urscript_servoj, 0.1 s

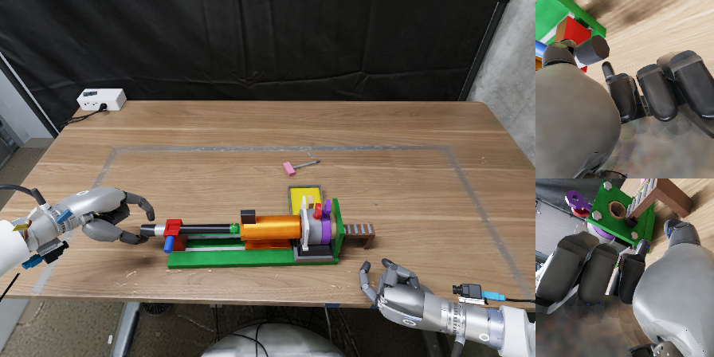R joints -96 -68 -10 -108 -146 -27 -31, 359 -206 49, 97 18 -15, 17 -98 -6, 28, tips -57 -146 227, -54 -182 226, -27 -140 130, -8 -146 121, 9 -152 116. L joints 83 36 -20 -109 28 -28 -28, 412 283 93, 1 -42 -91, 100 4 -1, 39, tips -62 147 219, -62 197 219, -28 152 127, -8 158 118, 9 162 111. Camera 64 4 642, 67 3 -74, 2 -100 -2
servoj([-1.6818, -1.1906, -0.1785, -1.8839, -2.5554, -0.4661, -0.5433]) # right
rq_move(181) # right
set_thumb([-0.057, -0.146, 0.227]) # right
set_index([-0.054, -0.182, 0.226]) # right
set_middle([-0.027, -0.140, 0.130]) # right
set_ring([-0.008, -0.146, 0.121]) # right
set_little([0.009, -0.152, 0.116]) # right
servoj([1.4530, 0.6358, -0.3479, -1.8983, 0.4845, -0.4882, -0.4801]) # left
rq_move(151) # left
set_thumb([-0.062, 0.147, 0.219]) # left
set_index([-0.062, 0.197, 0.219]) # left
set_middle([-0.028, 0.152, 0.127]) # left
set_ring([-0.008, 0.158, 0.118]) # left
set_little([0.009, 0.162, 0.111]) # left

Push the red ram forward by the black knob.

rq_move(175) # right
set_thumb([-0.056, -0.147, 0.227]) # right
servoj([1.4467, 0.6307, -0.3362, -1.8798, 0.4986, -0.4988, -0.4620]) # left
rq_move(146) # left
set_index([-0.062, 0.196, 0.219]) # left
set_ring([-0.009, 0.158, 0.118]) # left
